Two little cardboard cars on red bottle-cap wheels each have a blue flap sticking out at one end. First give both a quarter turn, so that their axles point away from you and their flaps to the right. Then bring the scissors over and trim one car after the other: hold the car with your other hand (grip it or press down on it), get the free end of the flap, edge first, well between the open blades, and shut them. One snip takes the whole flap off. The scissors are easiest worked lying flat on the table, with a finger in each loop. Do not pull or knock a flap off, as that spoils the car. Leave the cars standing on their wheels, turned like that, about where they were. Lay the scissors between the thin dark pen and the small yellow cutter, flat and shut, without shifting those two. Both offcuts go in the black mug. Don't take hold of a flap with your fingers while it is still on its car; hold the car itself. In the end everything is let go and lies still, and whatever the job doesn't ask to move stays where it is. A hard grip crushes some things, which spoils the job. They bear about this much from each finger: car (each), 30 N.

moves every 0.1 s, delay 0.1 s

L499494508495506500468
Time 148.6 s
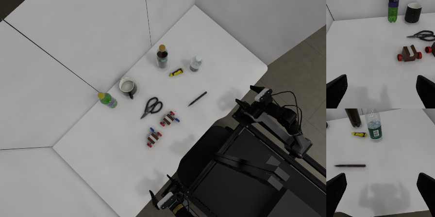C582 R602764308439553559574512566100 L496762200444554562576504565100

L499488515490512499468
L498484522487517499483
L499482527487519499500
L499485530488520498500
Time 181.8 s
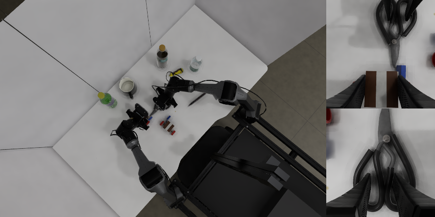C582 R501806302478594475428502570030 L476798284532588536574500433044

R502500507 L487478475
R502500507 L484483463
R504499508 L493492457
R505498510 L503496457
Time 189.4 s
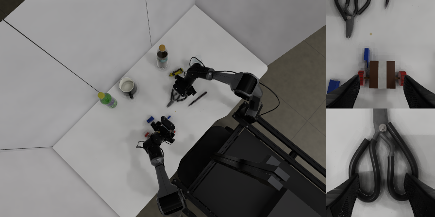C582 R527806319478594474429503570070 L508792267532588535576498435063

R501500501500500500523 L504509505
R501500501500500500507 L504509504
L505510504
L505509503
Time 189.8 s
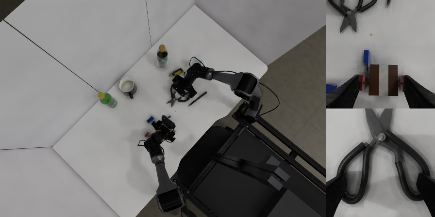C582 R527806319478594474429502570099 L509795269532588536576498435063

L505509503
L505509503
L504507503
L503505502
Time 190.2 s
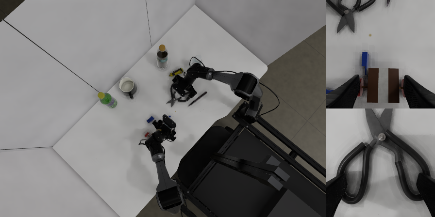C582 R527806319478594474429502570099 L510798270532588536576498435063

L502503501
L502502500
L502501500
L502501500
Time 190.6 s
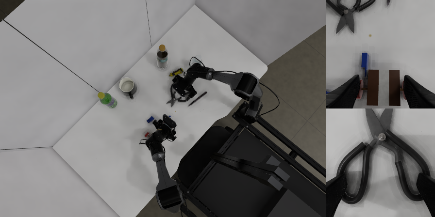C582 R527806319478594474428502570099 L510798270532588536576499435063

hold
hold
hold
hold
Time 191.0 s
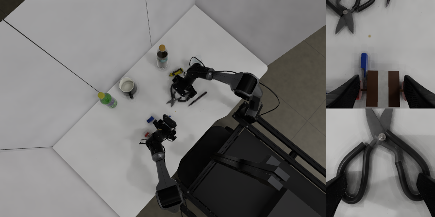C582 R527806319478594474428502570099 L511799270533587536576498435063

hold
L500500499500500500495
L500500499500500500495
L500500500500500500492
L500499500500500500492
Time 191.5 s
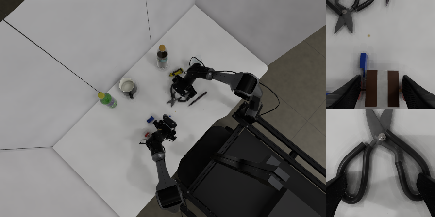C582 R527806319478594474428502570099 L511799270533587536576498435057

L500499500500500500492
L500499500500500500492
L500499501500500500492
L499499501500500500492
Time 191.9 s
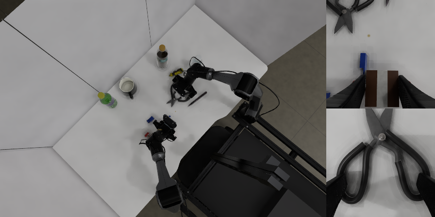C582 R527806319478594474428502570099 L511799270533587536576498435045

L499499501500500500492
L499500501500500500495
L499499501500500501495
L498497508501500501506
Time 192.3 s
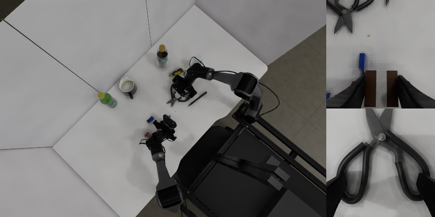C582 R527806319478594474428502570099 L511799270533587536576498435044

L497494515
L494494524
L492495529
L493498529
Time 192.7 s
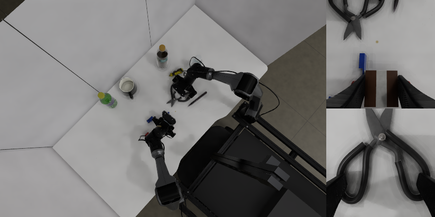C582 R527806319478594474428502570099 L509798276532587537576500435044

L495499525
L498499517
L503499512
L507500510
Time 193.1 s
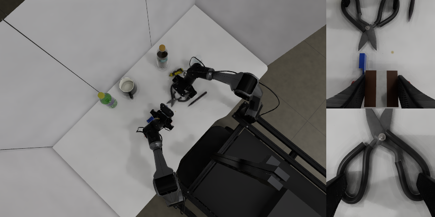C582 R527806319478594474428502570099 L507798284532587537576499435044

L509500509
L506500505
L505499504
L504499505
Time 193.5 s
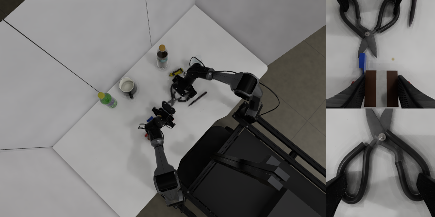C582 R527806319478594474428502570099 L509798287533587536576499435044

L505499507
L506500507
L506499506
L503499503
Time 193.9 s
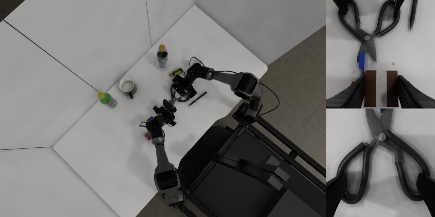C582 R527806319478594474428502570099 L511799289533587536576498435044

L501498502
L500498501
hold
hold
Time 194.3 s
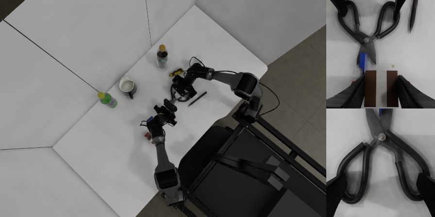C582 R527806319478594474428502570099 L512799290533587536576498435044

hold
hold
hold
hold
hold
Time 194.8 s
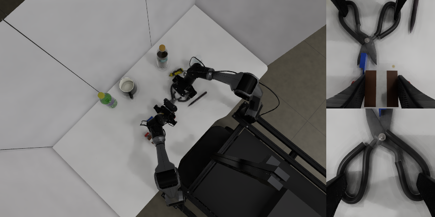C582 R527806319478594474428502570099 L511799290532587536576499435044

R500500500500500500460
R500500500500500500460
R499500500501500500460
R499499500501500500460
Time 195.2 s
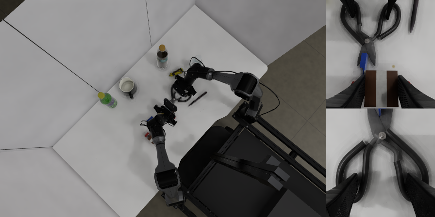C582 R527806319478594474429502570060 L511799290532588536576499435044

R499499500500500500460
R500499501500500500464
R498499498500500500473 L503500501
R498500497500499500479 L503500501
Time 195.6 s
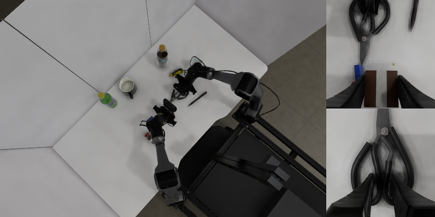C582 R527806320478594475429502571022 L511799289532588535576498435044

R498500497500499500479 L503500501
R498500497500499501479 L503500501
R498500497 L503500501
R498500497 L502500501
R498500497 L502500501
R499500497 L502500501
R499500497 L502500501
R499500497 L502500501
R499500497 L502500501
R499500497 L502500501
R499500497 L502493501
R499500497 L502485500
R499500497 L501482496
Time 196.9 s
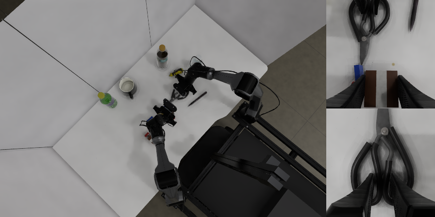C582 R527806320478594475429502571022 L511798289532588535576498435044

R499500498 L500481493
R503491503 L496489481
R507483509 L493497470498500500500
R510483511500508500490 L491506467
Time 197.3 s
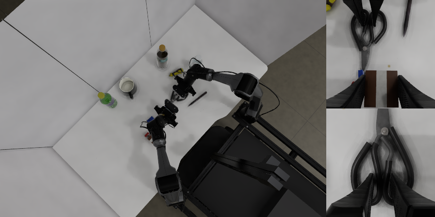C582 R527806318478594474428502569022 L513792287533587537575500433044

R510483511501516500490 L490511471
R510489510501522500490 L491517482
R509493509501525500490 L492521492
R507496510502526500490 L491516497
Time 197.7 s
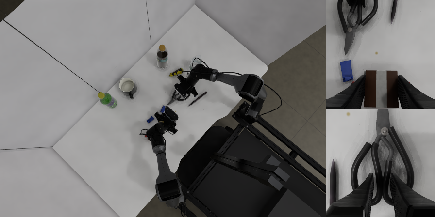C582 R529802317475594476438504579022 L513795279534587535573498432044

R507496510502526500490 L491511498499497500500
R507495508503525500490 L492507497498497499500
R507495508503525501490 L492506496498497499500
R507495509503525501490 L493506496498497500500
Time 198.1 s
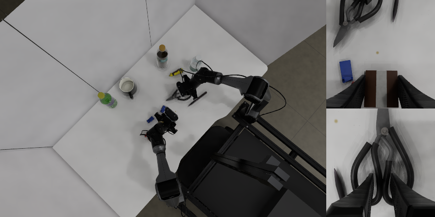C582 R532802317471594483462505592022 L512797279534587536573499432044

R507495511503525501490 L493507496497498500500
R509496513503525501490 L494506497498498500500
R510496514503525501490 L495504497
R512497517503525501490 L497502498
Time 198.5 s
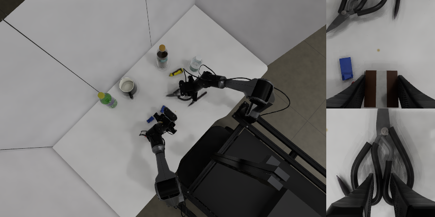C582 R534802316469595492488505599022 L511798279534587536574498433044

R512497518503525501490
R513496519504525502490
R513496519504525502490
R511498518504522502490
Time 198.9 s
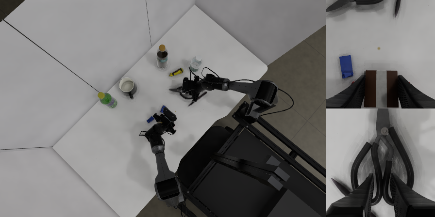C582 R539803319470595501515504599022 L511799278534587535575498433044

R509500517503518502490
R506499515503513502490
R503500513503507502490
R501501512503503502490
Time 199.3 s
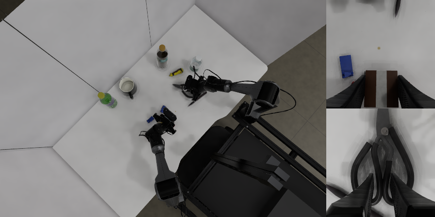C582 R542804320471596507534503594022 L511799278534587535575498433044

R500502512503502502490
R501504512503501502490
R501504512503501501490
R501503511503501501490
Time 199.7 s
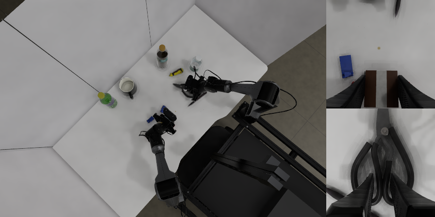C582 R542805321470595508535503594022 L511799278534587535575498433044

R501501511
R501501511
R501500511
R501500510
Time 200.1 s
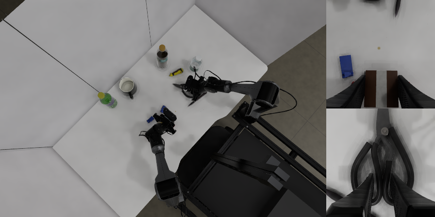C582 R542806321470595509535503594022 L511799278534587535575498433044

R501500509
R501500506
R501500504
R500500501
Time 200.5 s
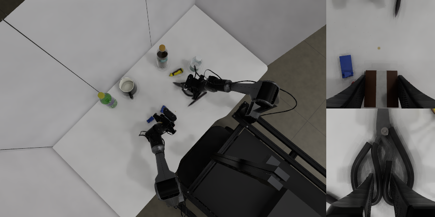C582 R542806323469595510535501594022 L511799278534587535575498433044

hold
hold
hold
R500500500500500500514 L500499500500500500514
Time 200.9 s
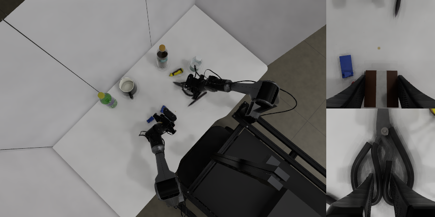C582 R542806323469595511535501594022 L511799278534587535575498433044

R500500500500500500507 L500500500500500500510
hold
hold
hold
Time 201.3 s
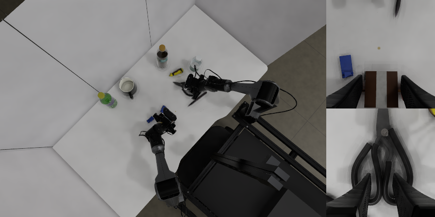C582 R542806324469594511535501594029 L511799278534587535575498434054

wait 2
R501493499 L495486497499499501500
R502487499 L489473493498498501500
R502486499 L489472494
R504476498 L489481509495495505500
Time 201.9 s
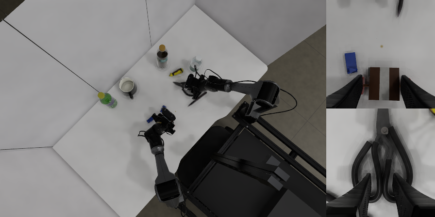C582 R543805323470595511535501594029 L508795278532588535576499435054

R508467497 L490492525491491508500
R512460495 L491498534489489510500
R515456494 L492502534488488510500
R513465495 L495503524490491508500
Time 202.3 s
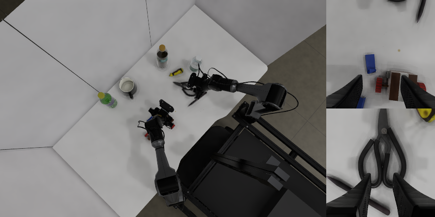C582 R545795322469595511535501594029 L503791287520593531582501443054

R509479497 L496507520490492507500
R504490499 L497512520490493506500
R502494501 L499520515491495504500
R501494501 L502523508492498502500
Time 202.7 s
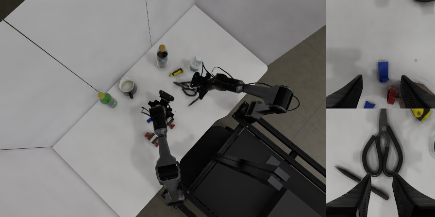C582 R548790321470595510535501594029 L501795295510597522587502451054

R500494501 L504523503494500501500
R500494501 L504514501496500500500
R500496501 L504510501
R500498500 L504508502498501500500
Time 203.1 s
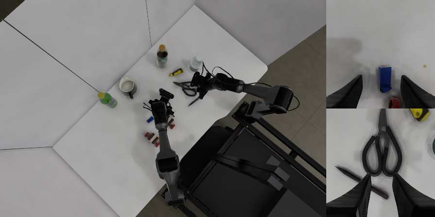C582 R548789321470595511535501594029 L501802296508598515588500453054

L504508503
L504509503
L504508502498501500500
L504507503
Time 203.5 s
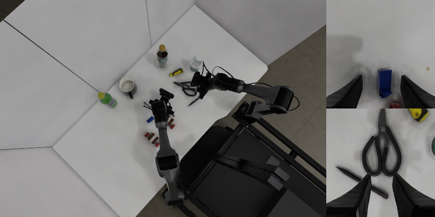C582 R548788321469595511535501594029 L502805296509599513588499452054

L504507503
L504505502
L504502502
L503501502
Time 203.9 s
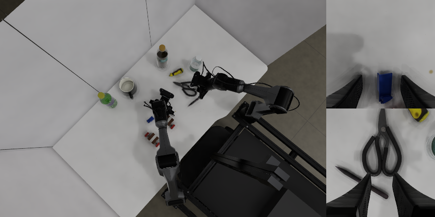C582 R548788321469595511535501594029 L502808296509599512588498453054

L503501503
L503501502
L503501502
L503501502
L502501501
hold
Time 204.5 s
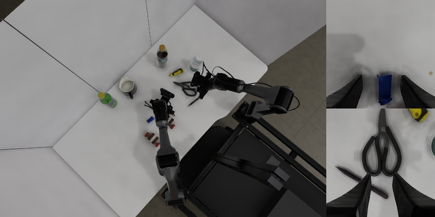C582 R548788321469595511535501594029 L502808297509599513588498452054

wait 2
L500501500499500500495
L501500500499500500495
L501500499499500500492
L501500498499500500492
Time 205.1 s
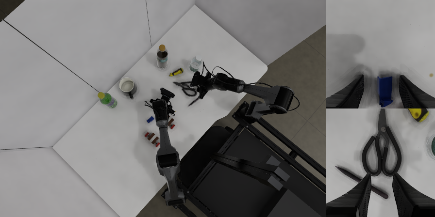C582 R548788321469595511535501594029 L503808297508599513588499452048

L500500498499500500492
L500500498499500500492
L500500498499500500492
L500500499499500500492
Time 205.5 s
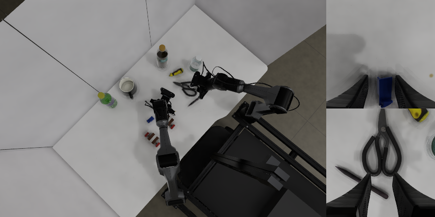C582 R548788321469595511535501594029 L503808297508599513588499452036

L500500499499500500492
L500500499500500500492
L500500499500500500492
L500500499500500500492
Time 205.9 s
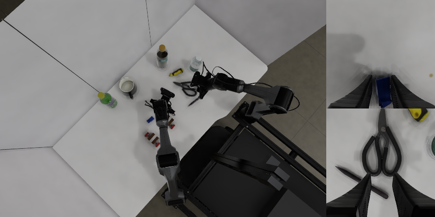C582 R548788321469595511535501594029 L503808297508599513588499452024

L500500499500500500492
L500500500500500500492
L500500500500500500495
L500500499500500500495
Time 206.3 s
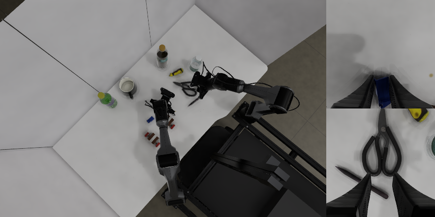C582 R548788321469595511535501594029 L503808297508599513588499452021

L501486502504500500506
L502471505507500501500
L499462507509497501500
L495457509510494500500
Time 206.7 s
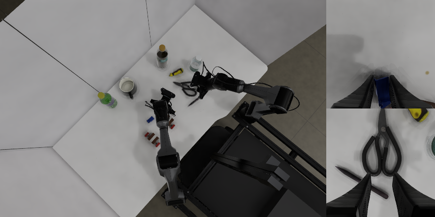C582 R548788321469595511535501594029 L503804297508599515588500452021

L488463508509488500500
L481467508508484499500
L476470508508480499500
L472471508509479499500
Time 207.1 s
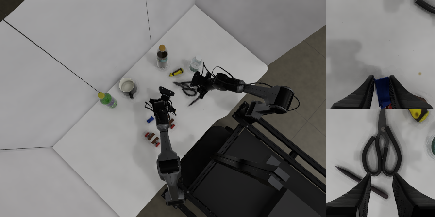C582 R548788321469595511535501594029 L502795299507597522593502463021

L471471507511479500500
L470470509514479501500
L468471509515479502500
L466472509516479502500
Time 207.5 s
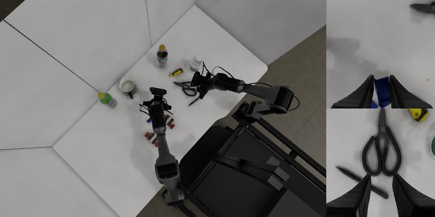C582 R548788321469595511535501594029 L494789300501595531599504485021

L463473508516479501500
L461473508516479501500
L460473507516479501500
L459472506516479502500
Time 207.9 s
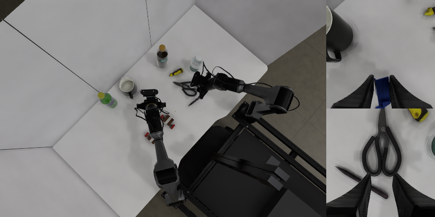C582 R548788321469595511535501594029 L484783302491590543599505509021

L461473506515480502500
L465475506513482502500
L470477505512485501500
L479481505509491501500
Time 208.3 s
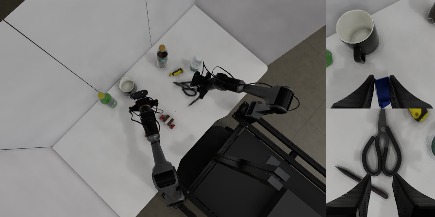C582 R548788321469595511535501594029 L473778303480584550595504530021

L482481505509493502500
L483481504508493502500
L483481504508493502500
L483481504508493502500
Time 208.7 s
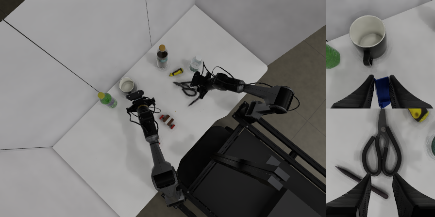C582 R548788321469595511535501594029 L469777303476582552592503538021

L484481504508494502500
L484480504508494503500
L484480504508494503500
L486481504507495502500
